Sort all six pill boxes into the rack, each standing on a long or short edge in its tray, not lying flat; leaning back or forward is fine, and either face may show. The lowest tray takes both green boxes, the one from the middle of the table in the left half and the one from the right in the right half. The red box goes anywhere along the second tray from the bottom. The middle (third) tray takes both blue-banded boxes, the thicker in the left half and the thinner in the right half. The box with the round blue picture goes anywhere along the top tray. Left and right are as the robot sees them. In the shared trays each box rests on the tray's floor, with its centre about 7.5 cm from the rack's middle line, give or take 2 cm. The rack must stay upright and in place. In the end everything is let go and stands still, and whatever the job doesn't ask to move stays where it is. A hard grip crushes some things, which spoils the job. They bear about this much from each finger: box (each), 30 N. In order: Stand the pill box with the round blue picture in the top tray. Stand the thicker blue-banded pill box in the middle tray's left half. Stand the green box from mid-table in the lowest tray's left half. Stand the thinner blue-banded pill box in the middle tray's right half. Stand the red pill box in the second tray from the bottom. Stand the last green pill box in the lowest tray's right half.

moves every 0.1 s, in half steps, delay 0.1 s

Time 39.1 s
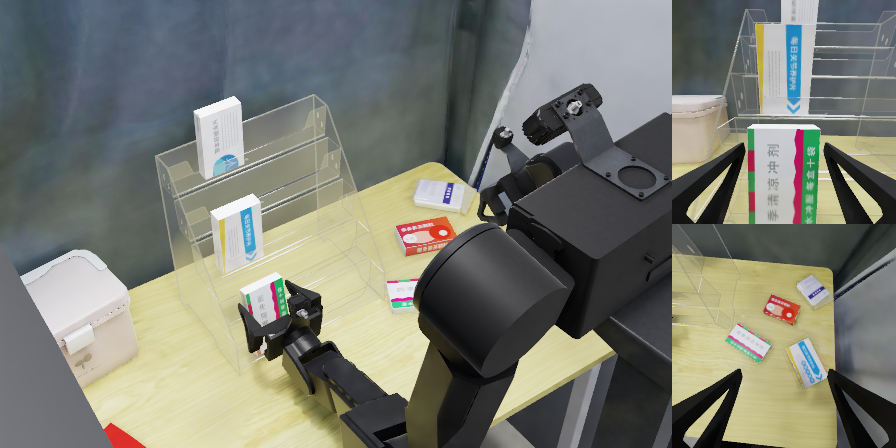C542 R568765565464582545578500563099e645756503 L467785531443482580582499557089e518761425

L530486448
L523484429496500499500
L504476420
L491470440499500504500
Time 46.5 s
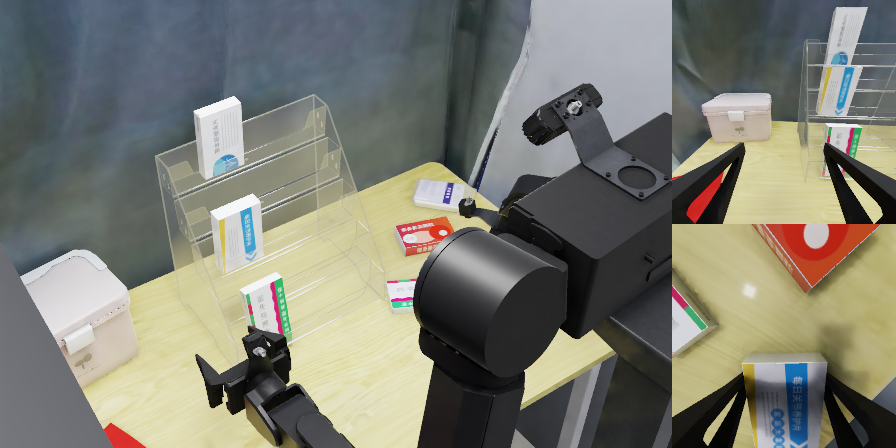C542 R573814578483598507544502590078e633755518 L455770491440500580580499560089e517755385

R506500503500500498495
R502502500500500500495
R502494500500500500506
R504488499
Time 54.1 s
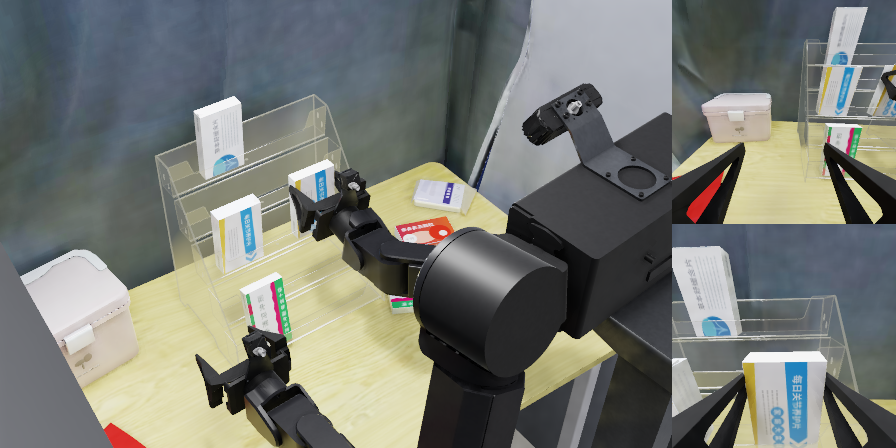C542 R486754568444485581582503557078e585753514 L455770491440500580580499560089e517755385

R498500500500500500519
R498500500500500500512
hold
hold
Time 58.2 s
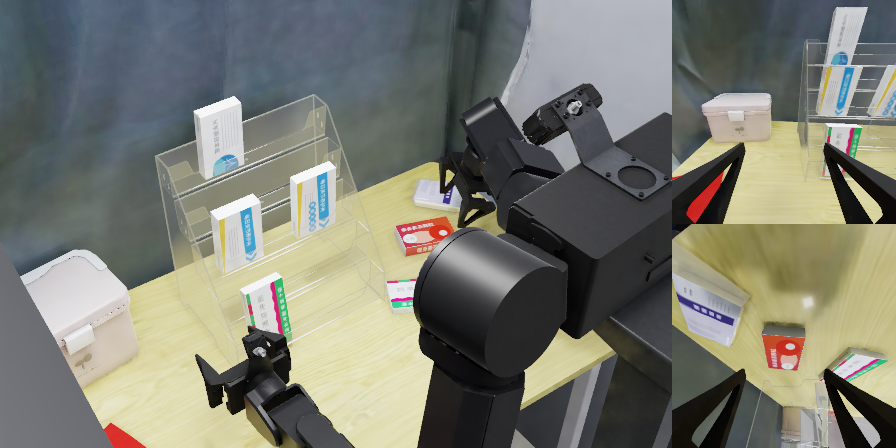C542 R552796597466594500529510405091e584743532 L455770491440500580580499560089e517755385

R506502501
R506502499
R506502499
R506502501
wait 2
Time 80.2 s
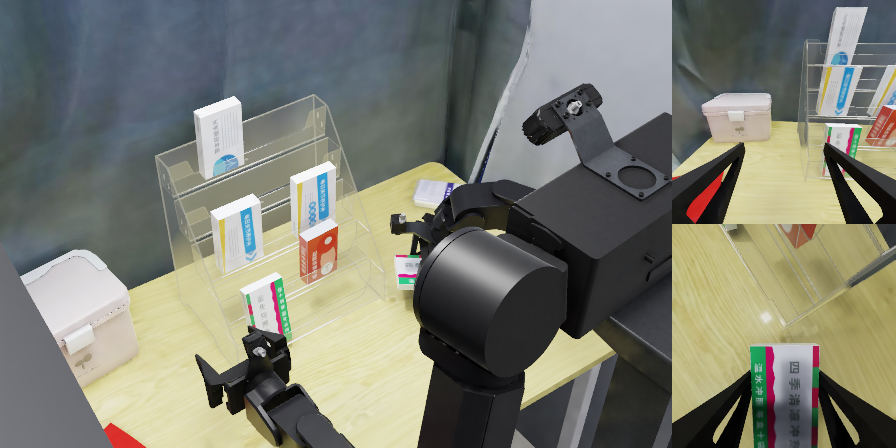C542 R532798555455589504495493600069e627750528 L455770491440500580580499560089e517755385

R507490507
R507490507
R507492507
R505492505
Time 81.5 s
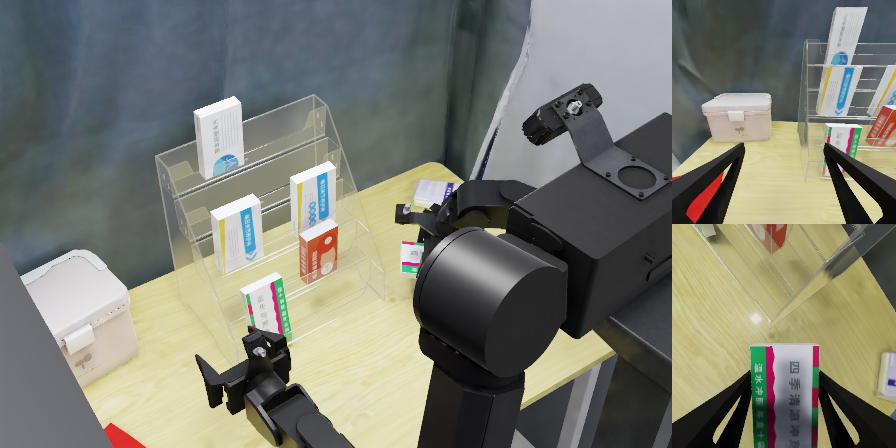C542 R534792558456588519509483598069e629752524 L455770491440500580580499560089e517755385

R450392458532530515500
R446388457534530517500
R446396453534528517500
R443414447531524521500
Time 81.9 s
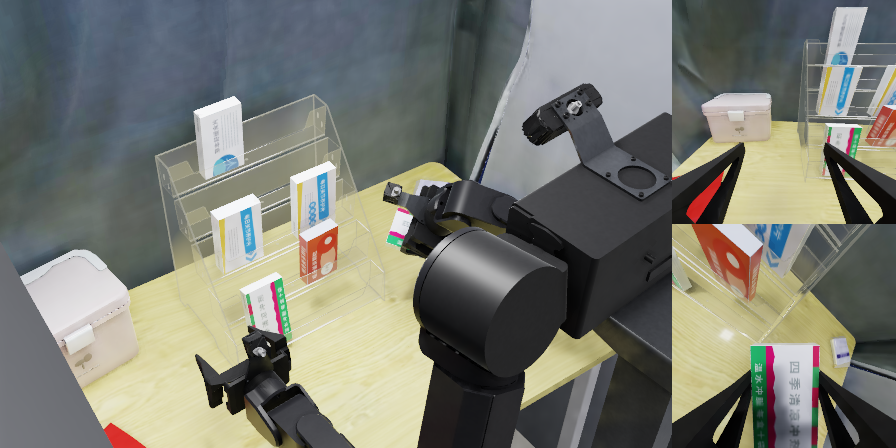C542 R528771555460575553536460584069e621759512 L455770491440500580580499560089e517755385

R439430448530520527500
R437452450532512531500
R433470451531508533500
R440496456528506531500
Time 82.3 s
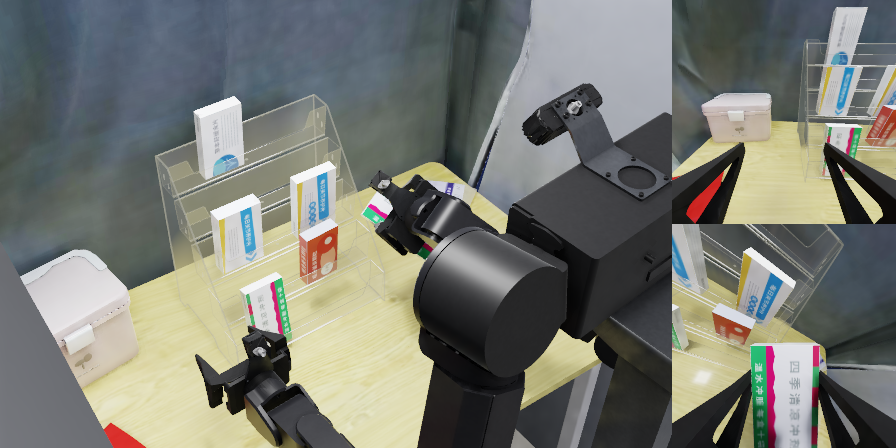C542 R517753549456542580563451560069e610762499 L455770491440500580580499560089e517755385

R438514458524504530500e466502471
R449532466519500533500e477500488
R452540470517494535500
R463554480508492538500
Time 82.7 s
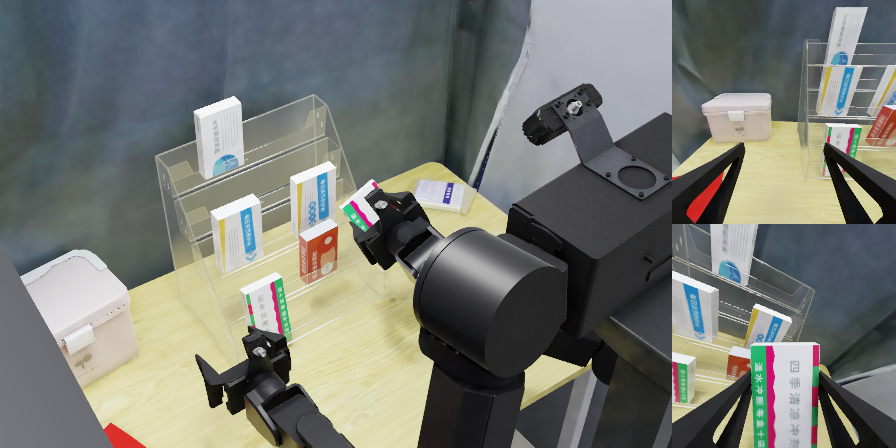C542 R509752546450511586579464550069e606763493 L455770491440500580580499560089e517755385

R467564477504490541500e488498500
R475566480504490537500e489498508
R468558483509486536500
R469550503508492529500
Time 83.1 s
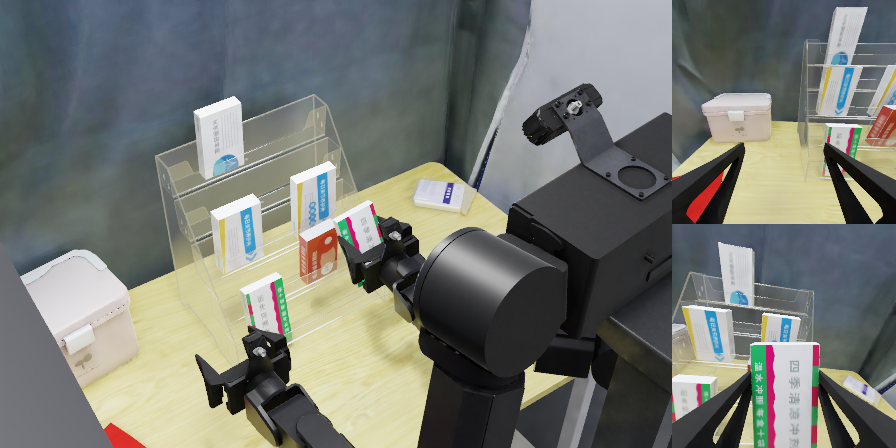C542 R505761542444487582583493556069e603763492 L455770491440500580580499560089e517755385

R469550517503496519500
R461542528500498510500e455488531
R462536537502500502500e453486543
R461532530507498497500
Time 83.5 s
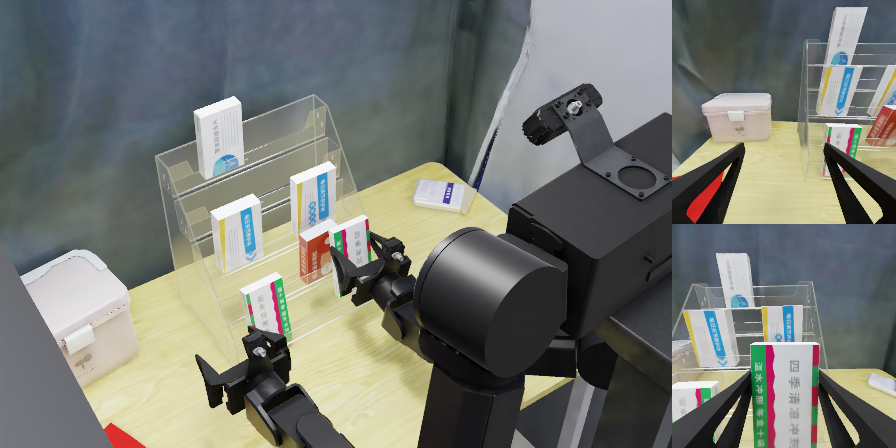C542 R502768546445481581583502556069e600762494 L455770491440500580580499560089e517755385

R468538523
R477546515
R484542514
R487540508e476488525
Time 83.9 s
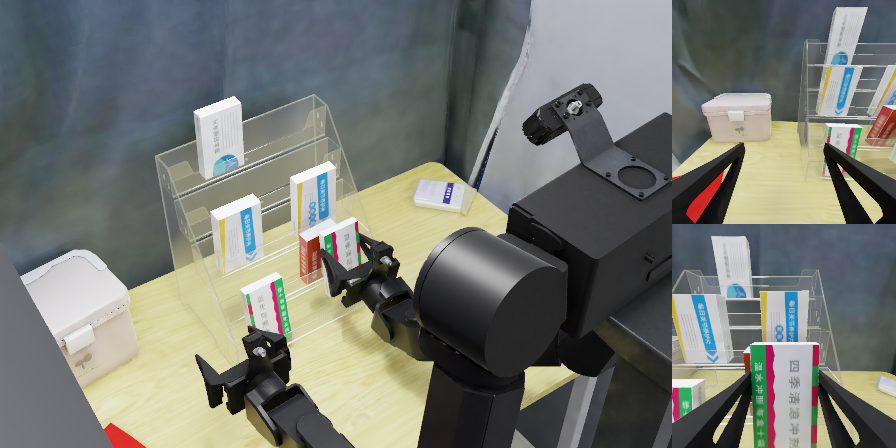C542 R498775551445479580582501557069e594760499 L455770491440500580580499560089e517755385

R489540504e478488525
R483532495505492495500
R492540499501496496500
R496540499
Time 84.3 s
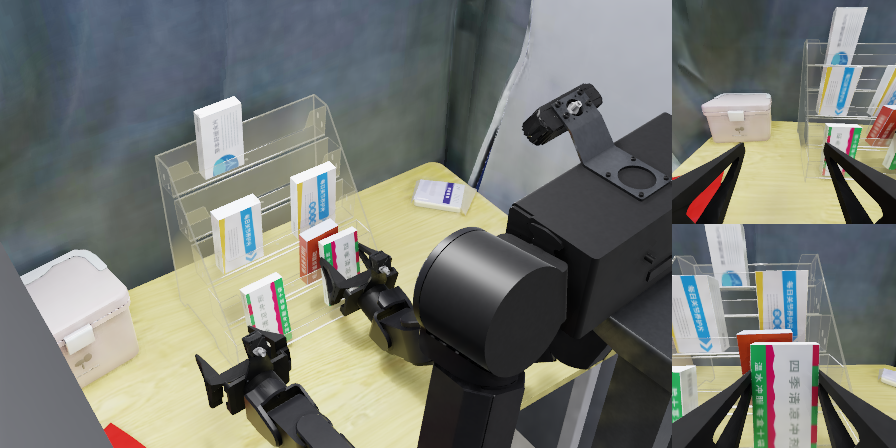C542 R498781551445479581582502557069e591759501 L455770491440500580580499560089e517755385

R496536501
R490520500
R488512500e481490517
R488504500e483490518
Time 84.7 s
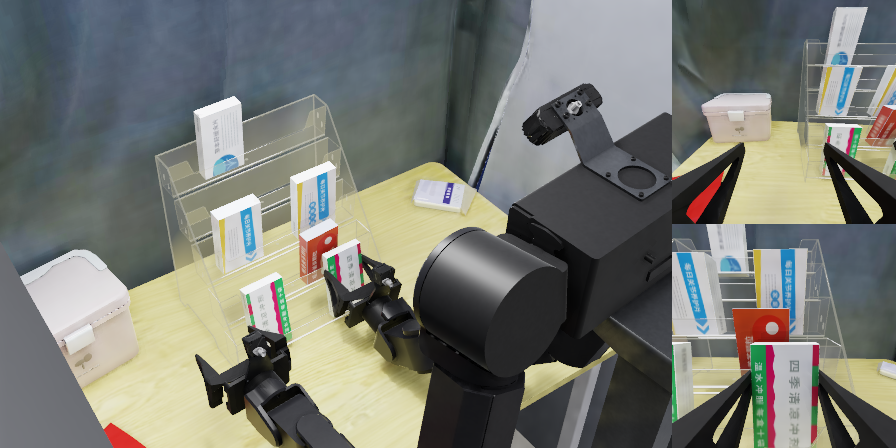C542 R500788552447481582584503555069e590758501 L455770491440500580580499560089e517755385

R481498495505494497500
R490502500503496496500
R490502500503496496500
R490498500505496497500
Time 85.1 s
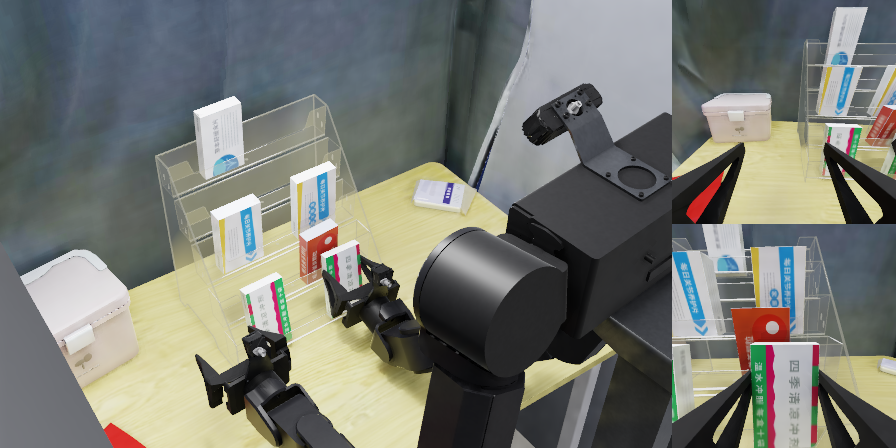C542 R499787551446481582583502556069e589758502 L455770491440500580580499560089e517755385

R492498501505496497500
R494500501
hold
hold
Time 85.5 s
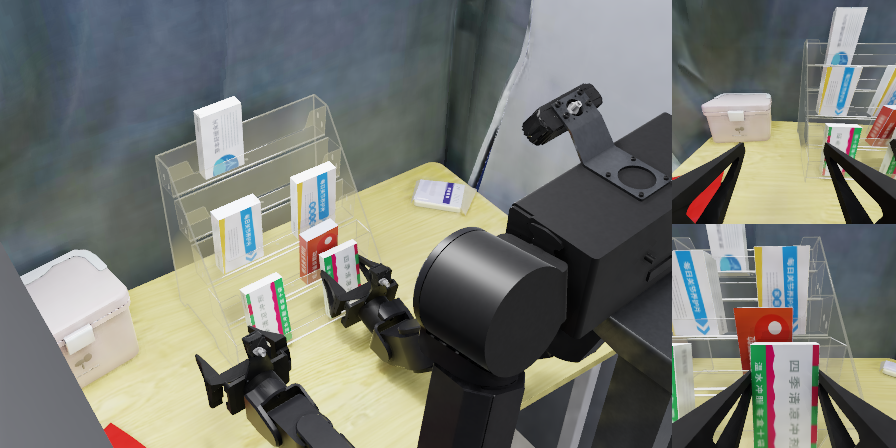C542 R498787551445480581582501557069e588758503 L455770491440500580580499560089e517755385

hold
hold
R498498500500500500520
R500500500500500500520
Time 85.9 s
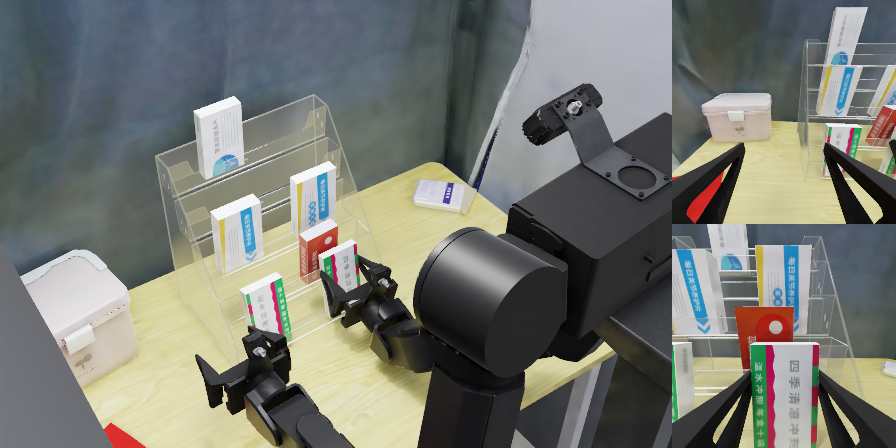C542 R498788551444480581582501557076e588757503 L455770491440500580580499560089e517755385

R500498500500500500513
hold
hold
hold
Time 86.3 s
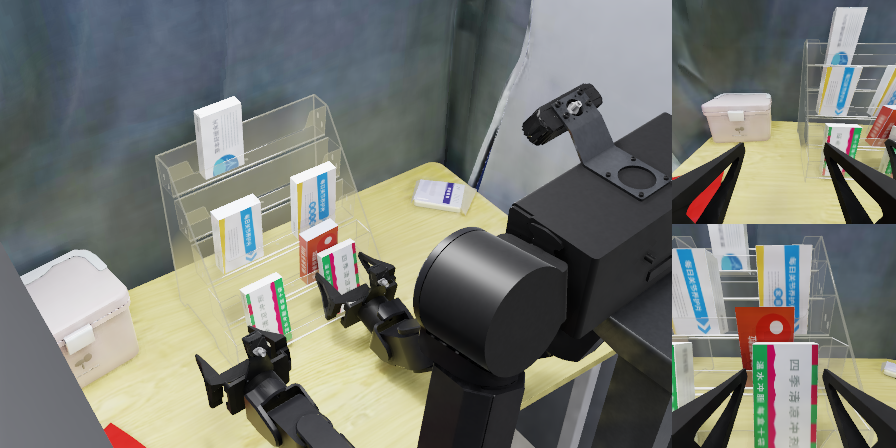C542 R498788551444480581582500557088e588758503 L455770491440500580580499560089e517755385

hold
R505498491
R511496483
R526486463
R541484444496498501500
R554470437486492500500
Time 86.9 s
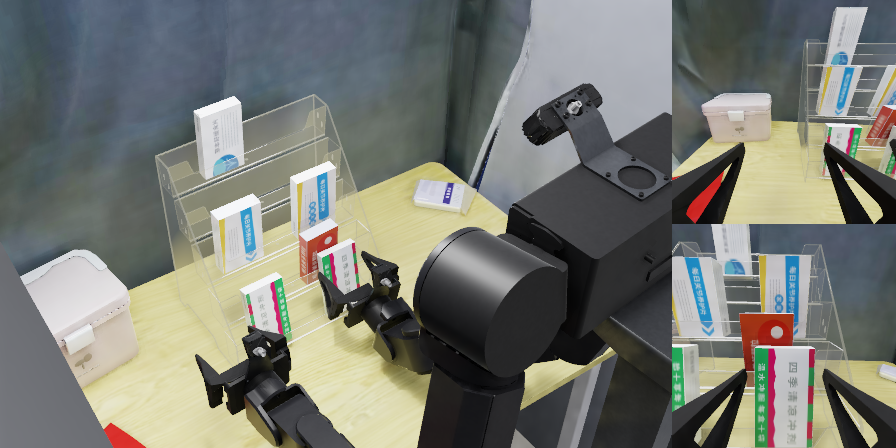C542 R500786548444481580582499557088e593759502 L455770491440500580580499560089e517755385

R559446444480490499500
R559416460484494500500e599508517
R552408467486496498500e577498528
R531422468494496501500
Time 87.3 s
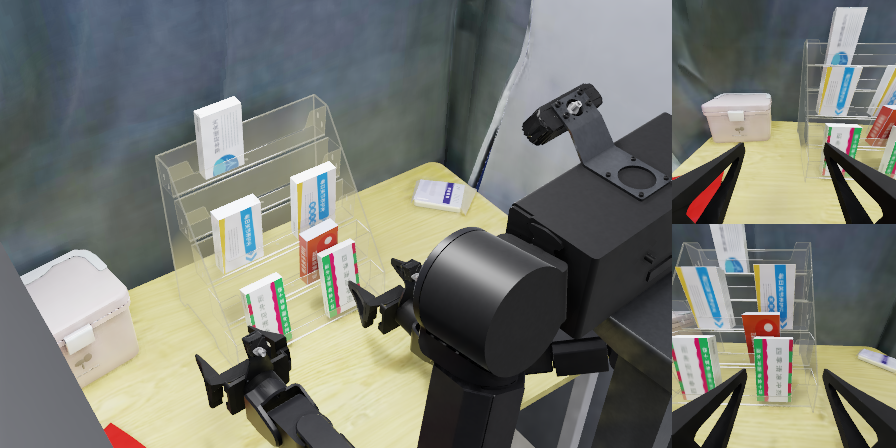C542 R513777540440498580580498560088e611762501 L455770491440500580580499560089e517755385

R524448473498502502500
R514484478
R505494483
R505500495
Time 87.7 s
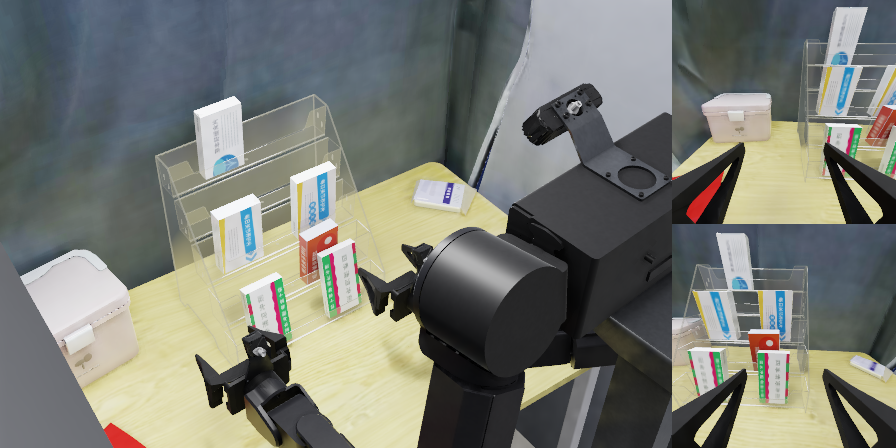C542 R516770537440498580580499560088e615762503 L455770491440500580580499560089e517755385

R507502495
R505502493
R505502495
hold
hold
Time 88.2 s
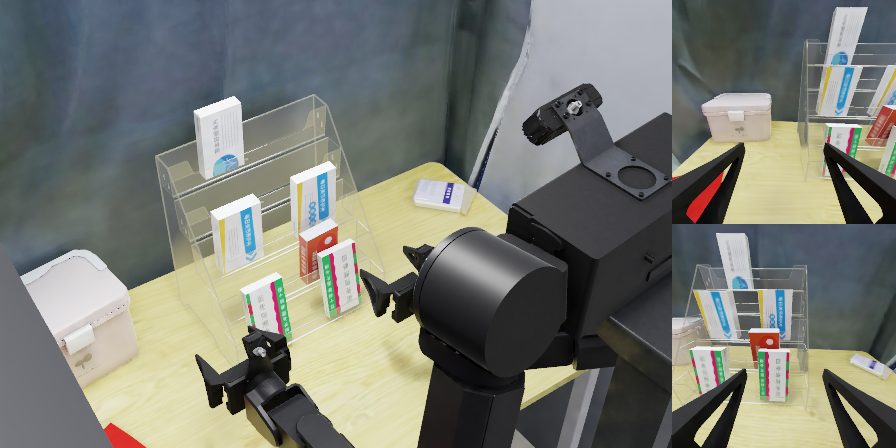C542 R516771536440498580580499560088e616762503 L455770491440500580580499560089e517755385

hold
hold
hold
hold
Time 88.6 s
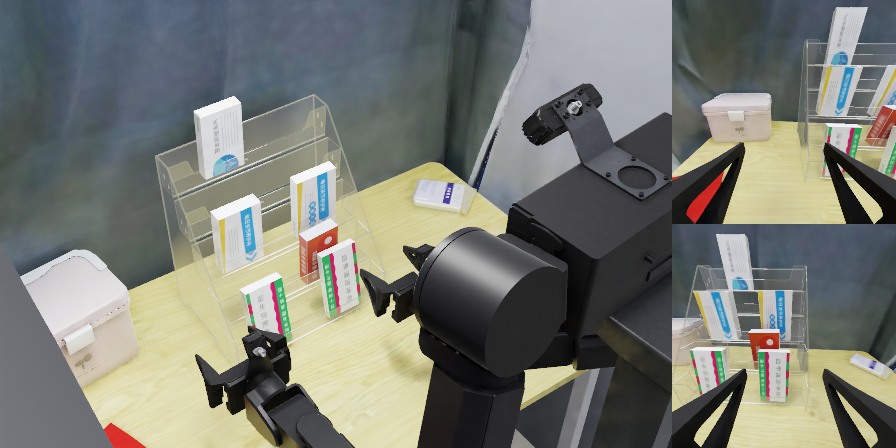C542 R516771536440498580580499560088e616762502 L455770491440500580580499560089e517755385

hold
hold
hold
hold
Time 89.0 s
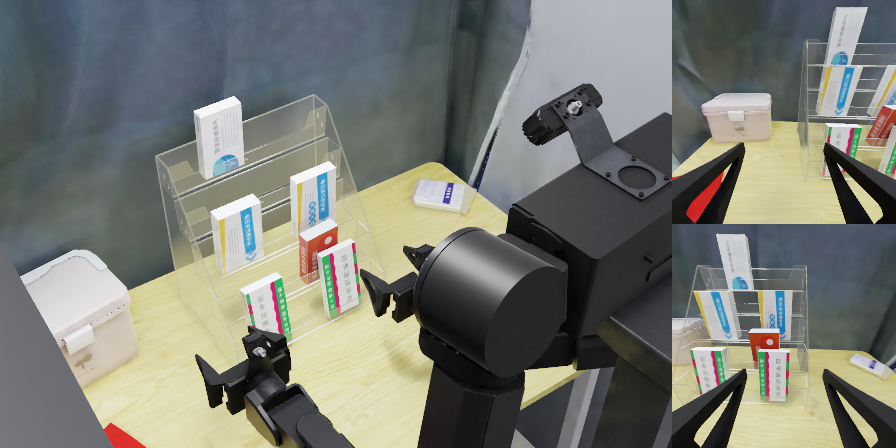C542 R516771536440498580580499560088e616762502 L455770491440500580580499560089e517755385

hold
hold
hold
hold
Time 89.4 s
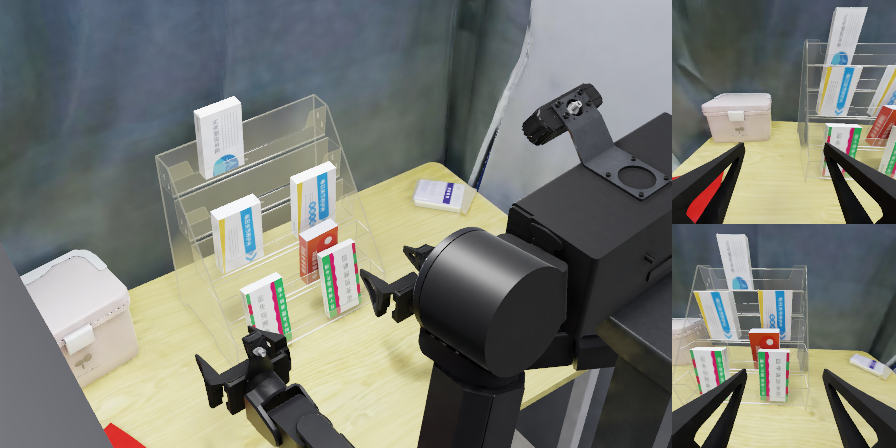C542 R516771536440498580580499560088e616762502 L455770491440500580580499560089e517755385

done
